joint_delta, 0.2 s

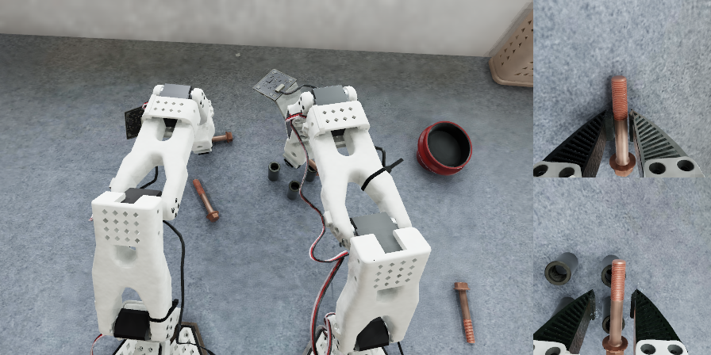R joints -13 29 -25 77 -51, 267 -65 50, 15 2 -99, 74 -67 10, 18. L joints 1 46 -37 67 18, 310 96 17, 25 -2 -97, 95 20 24, 9. Camera 42 -2 451, 41 -1 -91, 3 -100 2

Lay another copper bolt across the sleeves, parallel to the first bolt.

R514477472561510501 L508494428576492491
